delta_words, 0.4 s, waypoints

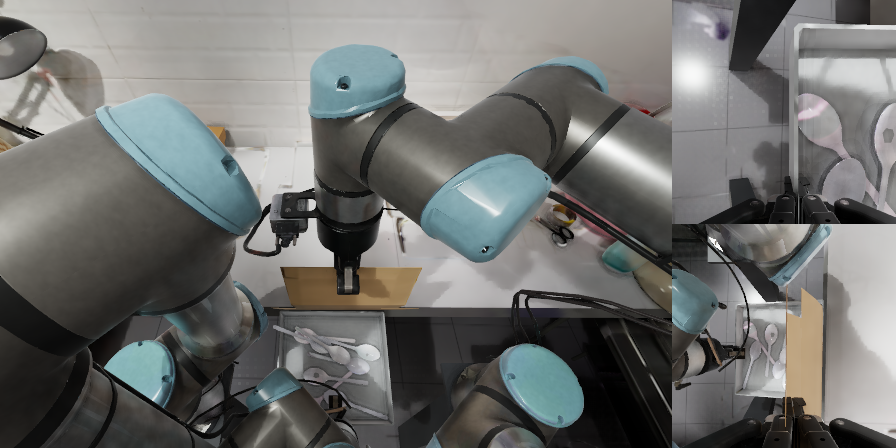R 17 443 232, 1 100 -4, -1 4 100, 3. L 4 824 87, 0 95 31, 0 -31 95, 4. Camera 750, 1 80 61, 100 -1 0

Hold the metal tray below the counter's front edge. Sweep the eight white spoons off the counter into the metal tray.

R right 19 up 37 away 104 ccw 2 close 3 L right 0 tipaway 0 close 4
